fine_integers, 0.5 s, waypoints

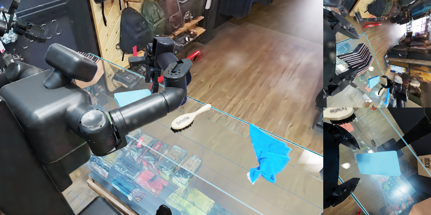R 462 1 50, -13 8 -99, 53 85 0, 103. L 261 550 250, 71 -41 -58, -48 -88 3, 103. Camera -227 -675 845, 55 47 -69, 66 -76 0
46243,128,5045,-8249,-28751,-583,10300,26083,55009,25015,25075,-6245,12875,10300

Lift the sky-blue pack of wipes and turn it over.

45920,393,537,-7988,-28743,-672,10300,26083,55008,25014,25075,-6245,12875,10300
